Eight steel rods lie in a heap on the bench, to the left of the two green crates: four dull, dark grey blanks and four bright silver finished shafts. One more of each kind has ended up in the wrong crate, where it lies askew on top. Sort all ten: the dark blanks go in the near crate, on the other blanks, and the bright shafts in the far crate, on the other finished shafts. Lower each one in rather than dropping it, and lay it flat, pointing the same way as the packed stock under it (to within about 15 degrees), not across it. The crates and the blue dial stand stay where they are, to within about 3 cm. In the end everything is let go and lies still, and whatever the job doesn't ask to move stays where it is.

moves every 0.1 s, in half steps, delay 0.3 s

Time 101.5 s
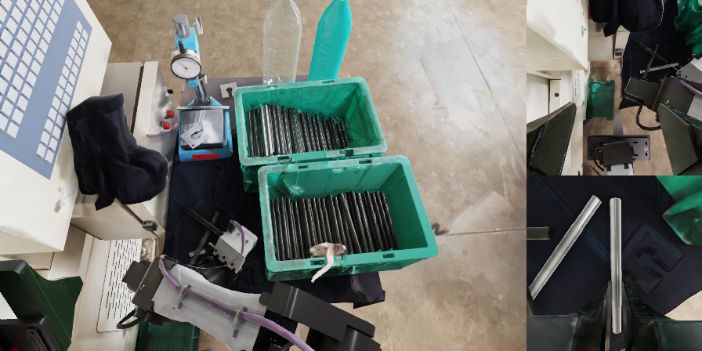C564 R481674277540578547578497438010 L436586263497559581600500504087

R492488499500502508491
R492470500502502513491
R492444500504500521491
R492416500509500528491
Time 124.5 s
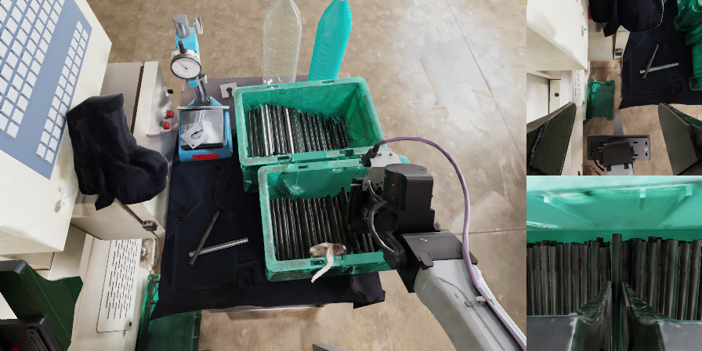C564 R543656308484574565599515508019 L436586263497559581600500504087

R496504499
hold
R498488500508500501500
R498476498512500502500
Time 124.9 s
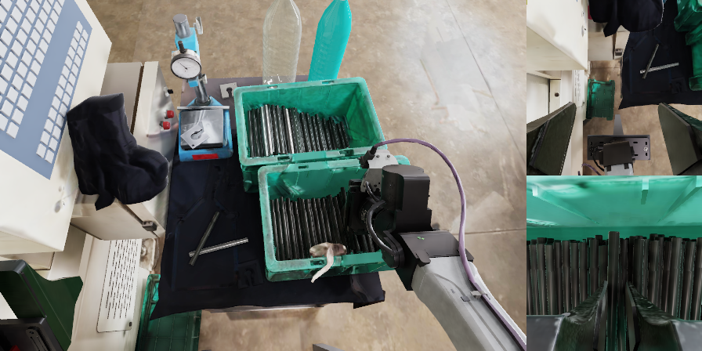C564 R543656308483574565599515509018 L436586263497559581600500504087

R485450501507502503500
R474426509504506503500
R449408511497514504500
R427398509495522505500
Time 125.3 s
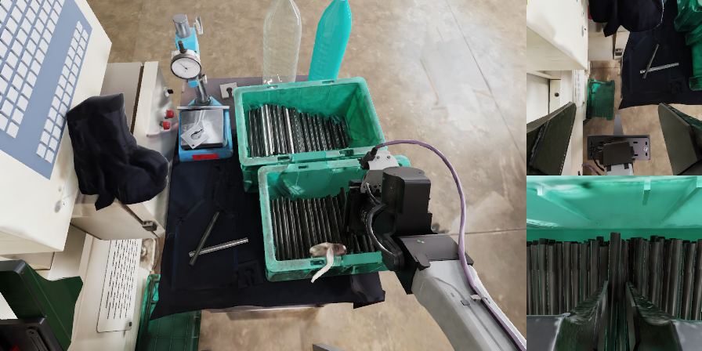C564 R542654308482572567598515510018 L436586263497559581600500504087

R425422496491528504500
R438450484485534503500
R449470480484536501500
R450474482484538499500
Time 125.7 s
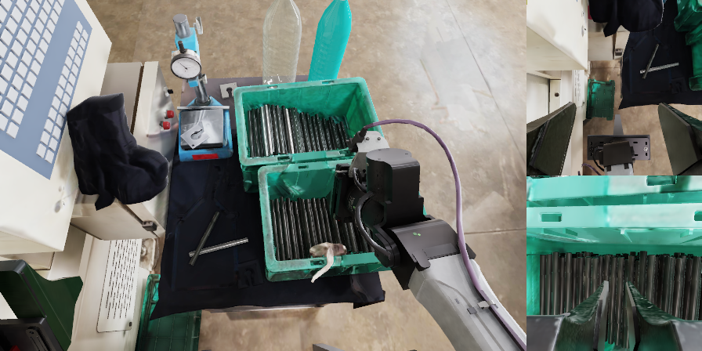C564 R529640311479568570598519511018 L436586263497559581600500504087

R446470486488538498500
R445466488490538498500
R445470488492536499500
R447472488494536499500
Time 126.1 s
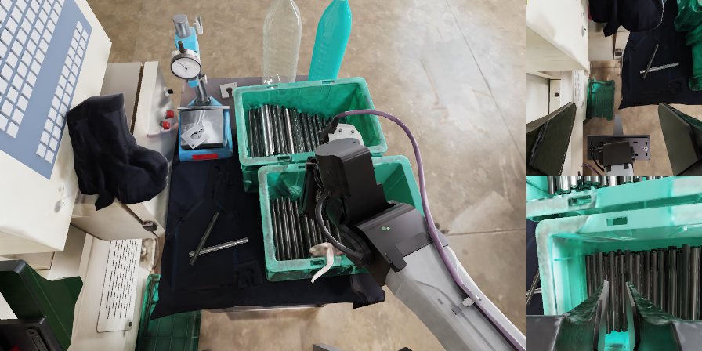C564 R516635309484572567598522501018 L436586263497559581600500504087

R447476488494536499500
R445482492496536501500
R442488495500534502500
R443494497502532502500
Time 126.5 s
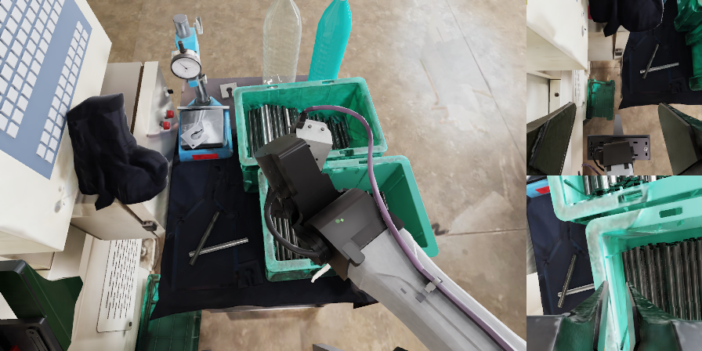C564 R502631307488574566597524491018 L436586263497559581600500504087

R447510500501532504500
R449522502503530505500
R450532505503530505500
R452542505503528505500
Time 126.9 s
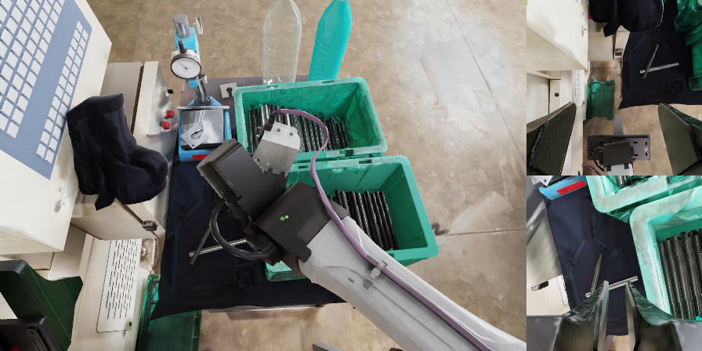C564 R488632306490574566594529482018 L436586263497559581600500504087

R449544509507526505500
R453544513509524508500
R455550512509522506500
R459558511507520503500
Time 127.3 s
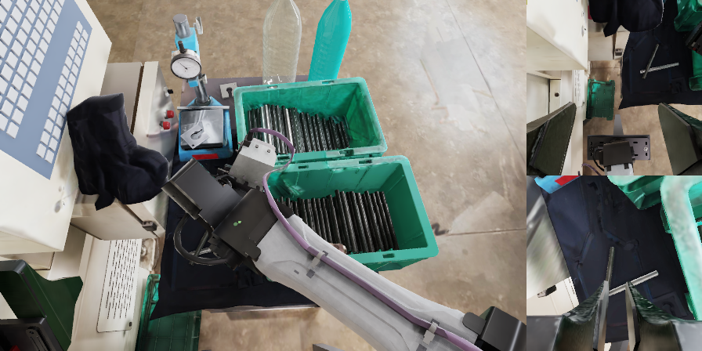C564 R480642304495577564592529472018 L436586263497559581600500504087

R466560508506518499500
R480544508507516497500
R488536508505512495500
R494528509505510493500
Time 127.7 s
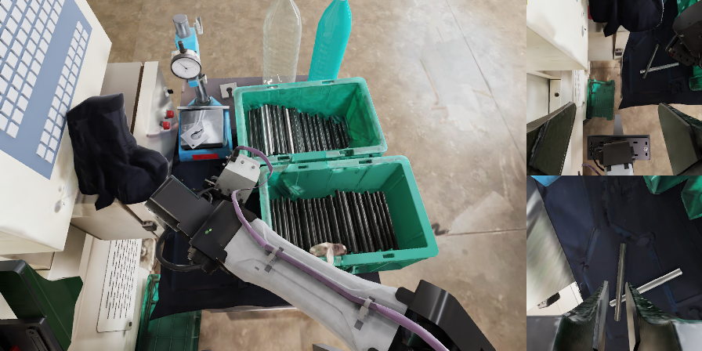C564 R472652304497577564589531467018 L436586263497559581600500504087

R497530507504508491500
R497530506504506491500
R495522505506506491500
R497514507506506491500
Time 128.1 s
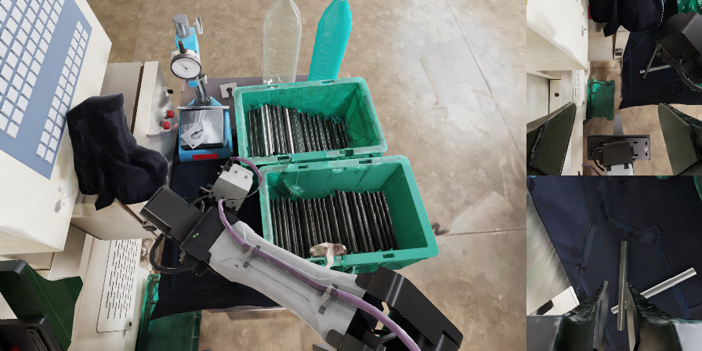C564 R470659303499578562589529465018 L436586263497559581600500504087

R497512507506506491500
R499512508506506491500
R496508509507506493500
R496506509507506493500
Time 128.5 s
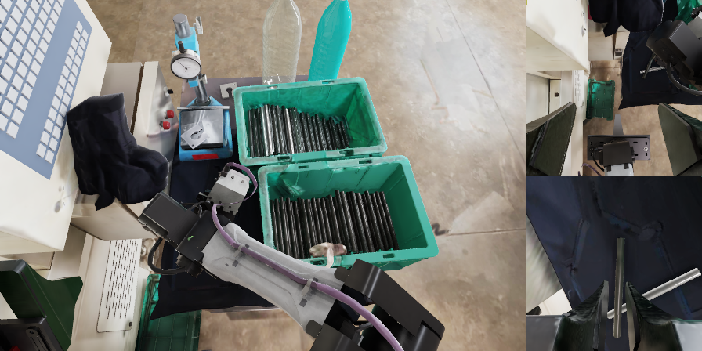C564 R469664302501579561590526464018 L436586263497559581600500504087

R498500510507506493500
R500496512507506493500
R500492512509506494500
R500490512509506494500
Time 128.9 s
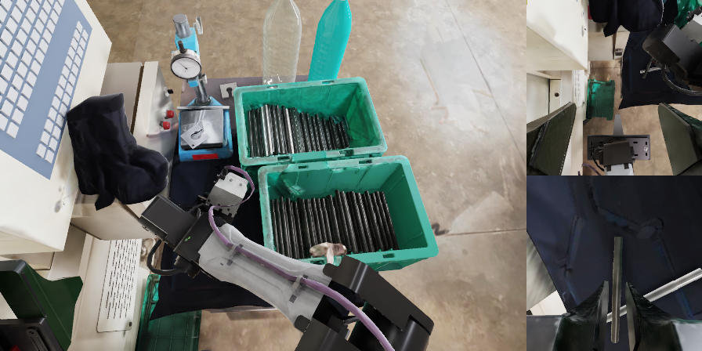C564 R469666302502580560590525464018 L436586263497559581600500504087

R502492511507506493500
R502492511507506493500
R505496507505506493500
R512500502503504493500
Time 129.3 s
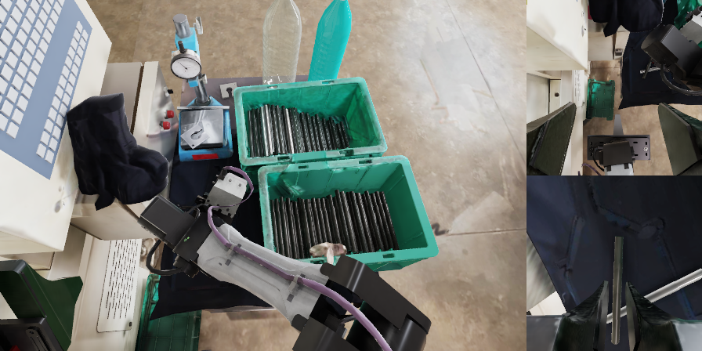C564 R468666302502579561590525464018 L436586263497559581600500504087

R513502498501502494500
R511504496
R509504496
R507504495
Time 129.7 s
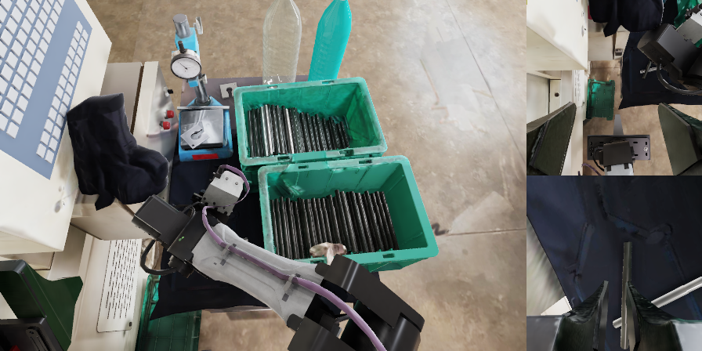C564 R467664304504577564589527463018 L436586263497559581600500504087

R505504497
R503502496
hold
hold
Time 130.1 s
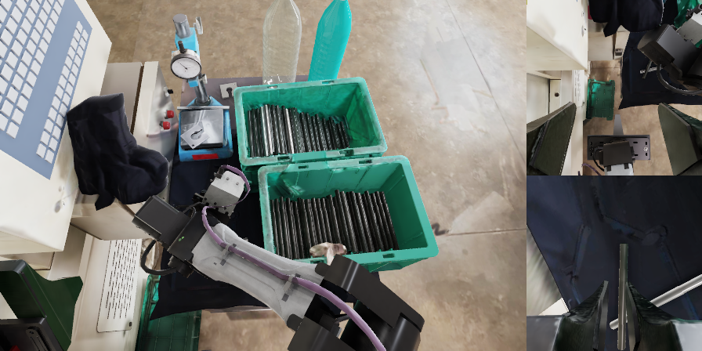C564 R468665304505577564589525463018 L436586263497559581600500504087

hold
R500520498496500497509
R500538498495500493509
R498548498494500491506
R494546499493498493500
R489528502
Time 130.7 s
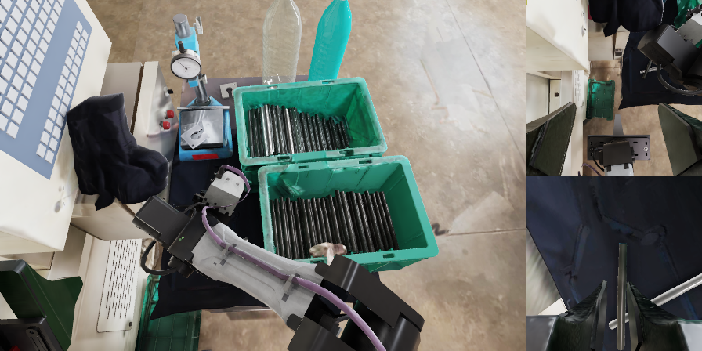C564 R468666304506577563590524463026 L436586263497559581600500504087

R483514505498498500500
R481504504
R483504503
R490504500
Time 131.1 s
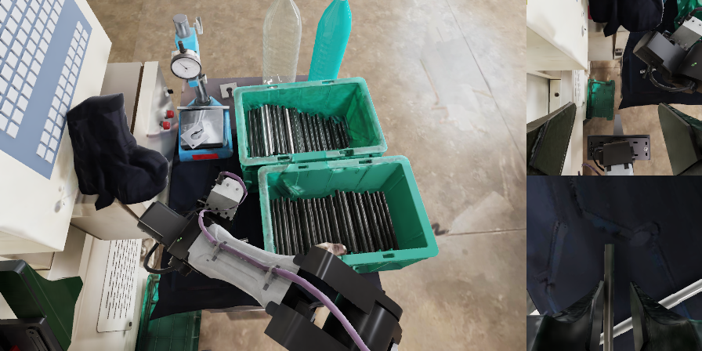C564 R469673303510579561591518462026 L436586263497559581600500504087

R492504500
R492504500
R492504500
R492504499
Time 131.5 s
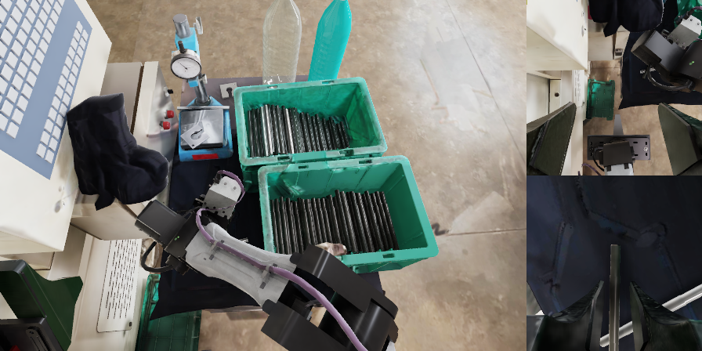C564 R468673304510579561591518462026 L436586263497559581600500504087

R494504497
R496504497498500502474
R498504498498500502474
R498502498500500502487
